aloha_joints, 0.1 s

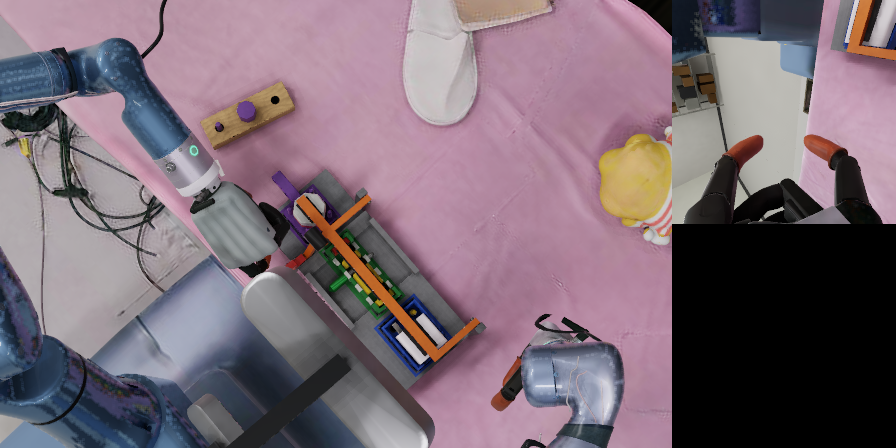R joints 75 -72 54 -72 86 83 -138, 354 -169 209, -76 -20 -62, 63 5 -78, 41, tips 28 99 120, 23 132 140, 4 69 73, -14 77 68, -33 79 67. L joints -23 -71 -45 -81 26 -62 153, 267 201 133, 37 0 -93, -35 -93 -14, 67, tips -16 80 132, -4 139 152, 7 71 81, 25 77 72, 45 80 77. Camera 223 -9 1374, 10 11 -99, 74 -67 0
[-0.408, -1.240, -0.793, -1.407, 0.454, -1.087, 2.668, 0.68, -0.016, 0.080, 0.132, -0.004, 0.139, 0.152, 0.007, 0.071, 0.081, 0.025, 0.077, 0.072, 0.045, 0.080, 0.077, 1.310, -1.257, 0.936, -1.259, 1.498, 1.455, -2.403, 0.39, 0.028, 0.099, 0.120, 0.023, 0.132, 0.140, 0.004, 0.069, 0.073, -0.014, 0.077, 0.068, -0.033, 0.079, 0.067]

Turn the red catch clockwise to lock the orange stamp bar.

done
